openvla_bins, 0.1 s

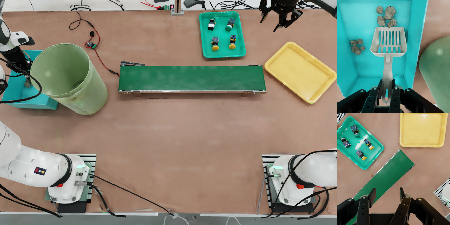R 370 -324 735, 2 32 95, 70 67 -24, 55. L -688 -177 995, 1 61 79, 100 3 -4, 22. Camera 1034, -2 -32 -95

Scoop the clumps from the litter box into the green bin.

128 128 128 128 128 128 158 128 125 130 129 128 128 1
